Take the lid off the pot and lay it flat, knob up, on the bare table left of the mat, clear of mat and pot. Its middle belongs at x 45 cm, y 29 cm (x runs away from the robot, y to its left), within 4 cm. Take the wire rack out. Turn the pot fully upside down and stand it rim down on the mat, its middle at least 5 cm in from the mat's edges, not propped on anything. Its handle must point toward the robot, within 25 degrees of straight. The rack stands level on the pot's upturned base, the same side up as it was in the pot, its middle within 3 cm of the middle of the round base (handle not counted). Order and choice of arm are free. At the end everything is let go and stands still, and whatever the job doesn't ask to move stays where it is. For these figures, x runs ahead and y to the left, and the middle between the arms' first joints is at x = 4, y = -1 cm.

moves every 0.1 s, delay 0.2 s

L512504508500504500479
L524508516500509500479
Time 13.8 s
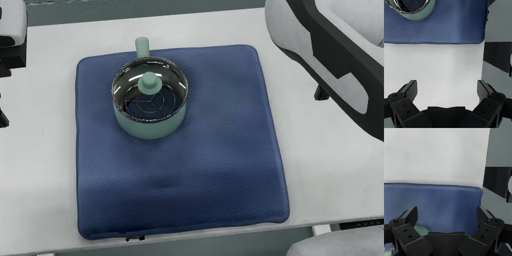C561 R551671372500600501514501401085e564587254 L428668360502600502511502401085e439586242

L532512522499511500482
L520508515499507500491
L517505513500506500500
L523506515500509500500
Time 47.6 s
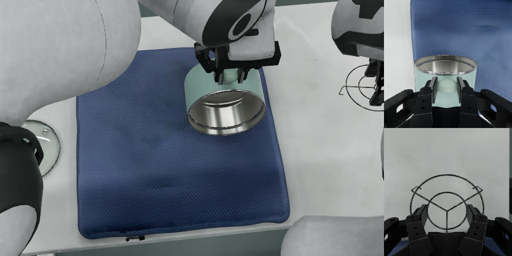C561 R588702386500600500495500400056e560578288 L518685381496600505401497490028e449580292

L501501492504500500490
L500503494503500500490
L500504495
L500505494502500500490
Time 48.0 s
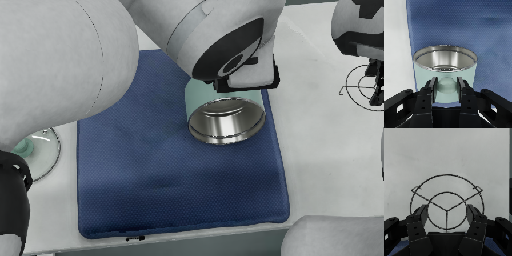C561 R588702386500600500495500400056e560578288 L518688379496599515401497490028e447580288

L500506493503500500490
L500507493
L500506496
L500505499
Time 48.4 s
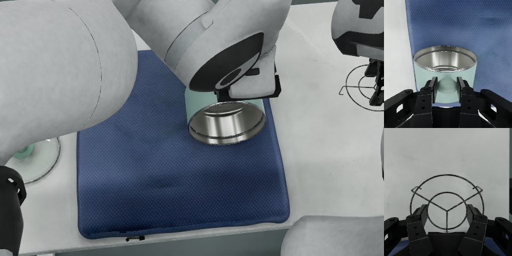C561 R588702386500600500495500400056e560578288 L518688377496598518401498490028e447579286

L500505500
L500505500
L500505500
L500505500
L500505500
L500505500
L500505500
L500505500
L500505500
L500505500
L500505500
L501506485
L502508470498500500490
L502508459497499499490
L502512459497499499490
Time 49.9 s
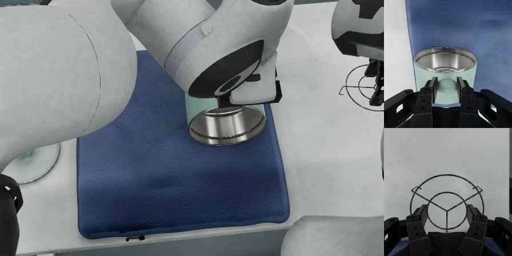C561 R588702386500600500495500400056e560578288 L519689373496598518401498490028e446579284

L501514464498500499490
L501515466498500499490
L501518466497500499490
L501520469
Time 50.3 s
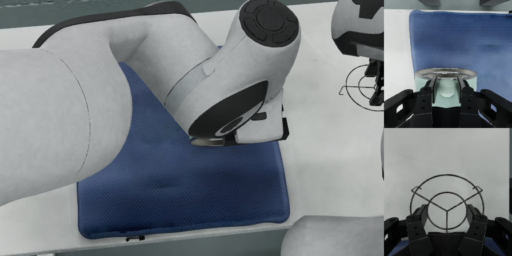C561 R588702386500600500495500400056e560578288 L520692358497599515401499489028e443578277

L501520470498499499490
L500523472498499499490
L500525474498500499490
L501525476498500499490
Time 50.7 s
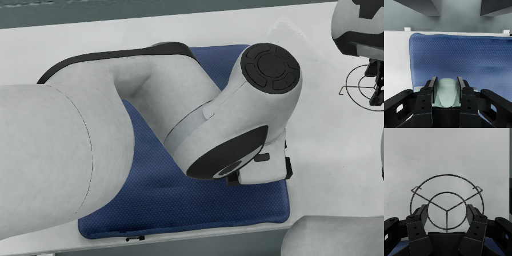C561 R588702386500600500495500400056e560578288 L521699344499599512401500489028e443578274

L502528478
L502529480498500499490
L501530481498500499490
L501532485498500499490
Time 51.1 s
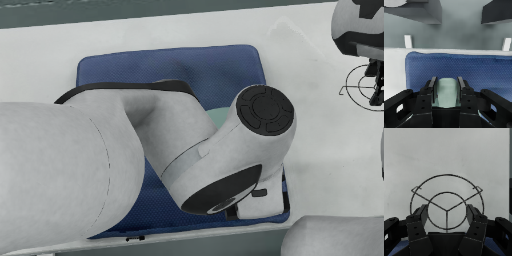C561 R588702386500600500495500400056e560578288 L522710335500600509401501489028e445578276

L502532488498500499490
L502531490
L501519495
L500514497500501499490
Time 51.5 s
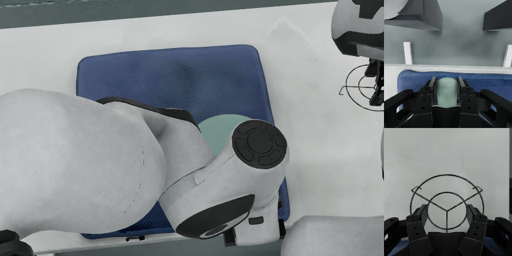C561 R588702386500600500495500400056e560578288 L522723328501600505401502489028e451580283

L500514498
L501517498
L502515498
L501509499
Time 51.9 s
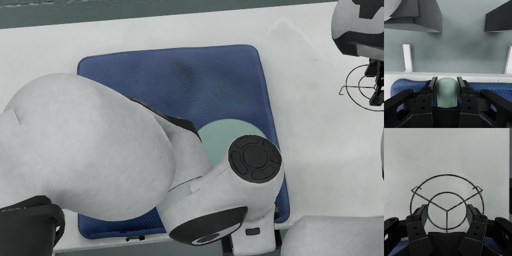C561 R588702386500600500495500400056e560578288 L522730326502600505401502490028e455581289

L501507499
L501508499
L501508499
L501508499
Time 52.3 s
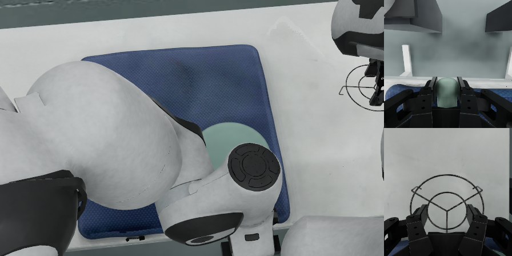C561 R588702386500600500495500400056e560578288 L522734326502600505401502490028e458583294

L501507499
L501504499
L502502499
L502500500
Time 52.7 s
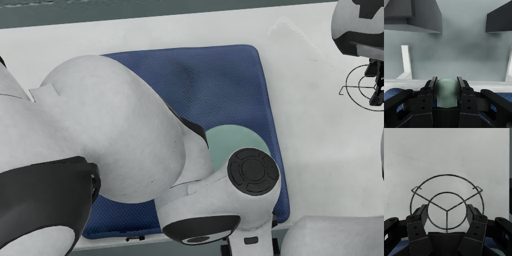C561 R588702386500600500495500400056e560578288 L522737325502600505401502490028e459584296

hold
L501500500500500499525
L501500500500500499525
L501500500500501499525
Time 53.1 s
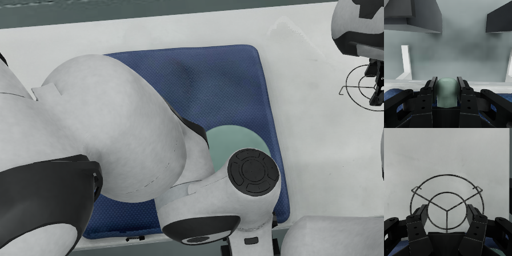C561 R588702386500600500495500400056e560578288 L522737325502600505401502489028e460584297

L499500499500501501518
L498485499500500501509
L498470500
L496461500
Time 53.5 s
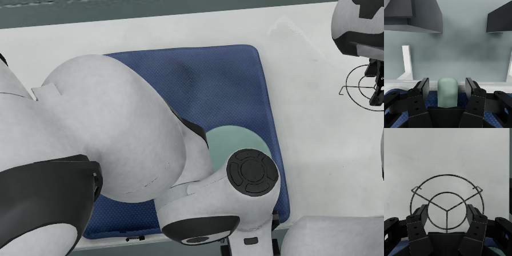C561 R588702386500600500495500400056e560578288 L522736325502600505401503490052e459584295

L487466499
L483472500
L481473503
R486500494 L477478504
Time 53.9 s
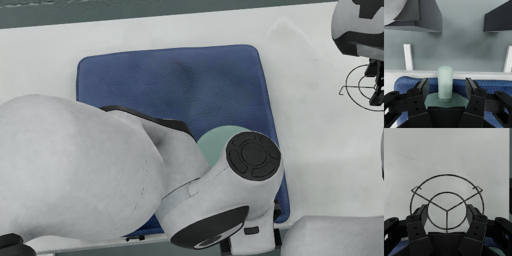C561 R588702386500600500495500400056e560578287 L520723326502600505401502490053e450579280

R473500488 L473483505
R463500484 L468486506
R479499490 L481491503
R481499491 L482492503
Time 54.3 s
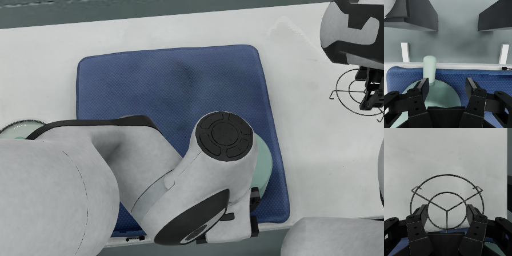C561 R581702382500600500496500400056e559578284 L510714328502600505401502489053e439578268

R475500490 L477492506
R464500485 L467487511
R478499490 L479491505
R482499491 L483495506
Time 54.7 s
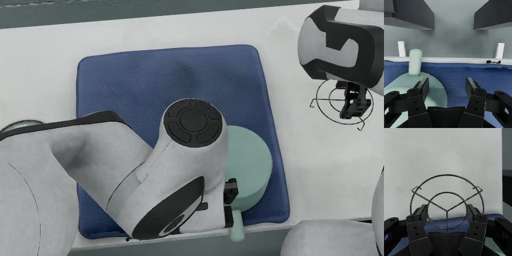C561 R571702378500600500496500400056e557579277 L500710331502600505401502489053e433579261

R475500490 L479495512
R463500485 L468491519
R477499489 L480493510
R482499491 L484496510
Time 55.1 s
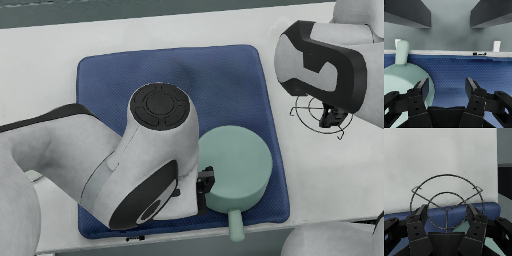C561 R560702373500600500496500400056e556580271 L491707335502600505401503489053e428581256

R476500490 L481496515499500500500
R464500485 L471494523
R478500489 L483495514
R481500490 L487497513499501501500
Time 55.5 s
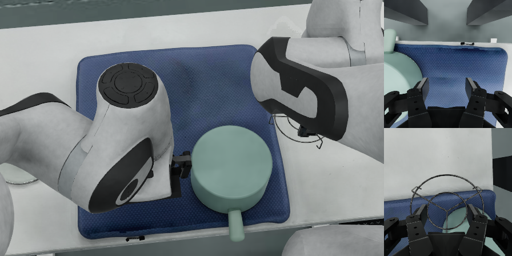C561 R550702369500600500496500400056e556582265 L482705341502600505401503489053e426582254

R476500489 L483497518
R464500485 L474496527
R478499490 L484498516
R481500491 L488498512498501501500
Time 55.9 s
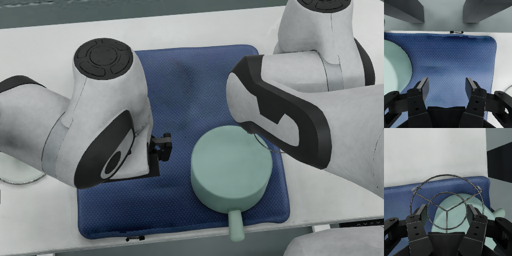C561 R540702364500600500496500400056e557584260 L475703348502600504401502489053e427581255

R476500490 L484497518
R467500486 L477496525
R478499490 L484499516
R489505495 L491499509499500500500
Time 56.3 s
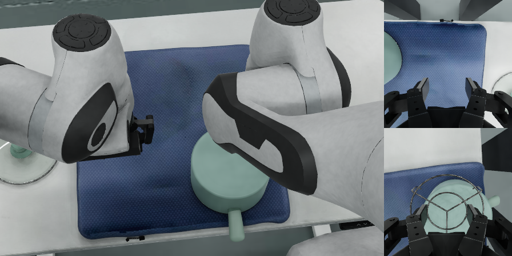C561 R530702359500600501496501400056e558585258 L467702356501600502401501489053e429580259

R492510497 L491498511
R490512496 L488498513
R492510497 L491499510
R494506498 L494499506
